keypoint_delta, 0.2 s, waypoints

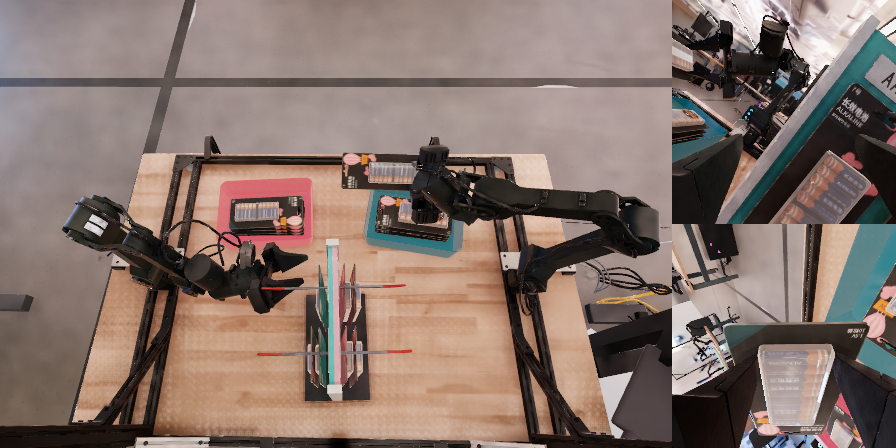R 172 823 512, -33 58 75, -4 78 -62, 50. L -85 796 271, 97 -22 13, -3 -60 -80, 79. Camera 1026, -1 91 42, 100 1 0

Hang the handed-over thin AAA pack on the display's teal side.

R493503499500523480504459534 L502499509501493513496508512
